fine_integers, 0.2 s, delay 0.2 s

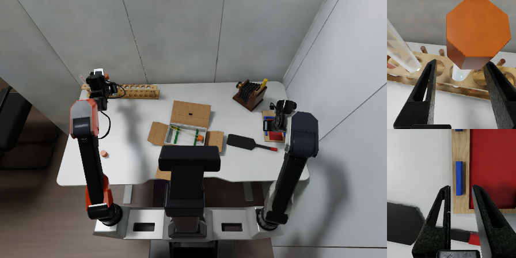R 397 -387 71, 43 -2 -90, -5 -100 0, 19. L 616 436 122, 87 17 -47, 18 -98 -2, 45. Camera -114 -35 986, 48 2 -88, 2 -100 -1
39750,-38701,7072,30589,-751,6834,1943,61592,43641,12216,-25915,-2246,-15506,4530

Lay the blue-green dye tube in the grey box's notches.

39772,-38686,7086,30591,-745,6844,2012,61557,43643,11912,-25947,-2242,-15453,4184
